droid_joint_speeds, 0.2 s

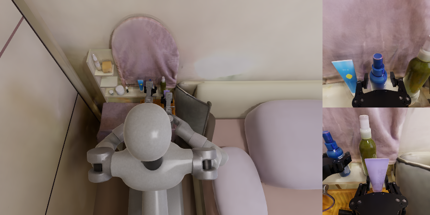R joints 22 27 -55 -98 46 9 -53, 549 -87 61, 96 2 -26, 2 -100 0, 34. L joints -33 10 53 -80 -42 13 45, 624 30 84, 96 -5 -26, -5 -100 1, 55. Camera -162 -22 1141, 50 -2 -87, -1 -100 2

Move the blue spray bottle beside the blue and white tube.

[0.00, 0.00, 0.00, 0.00, 0.00, 0.00, 0.00, 0.73, 0.18, 0.15, 0.02, -0.37, 0.01, 0.06, 0.15, 0.21]
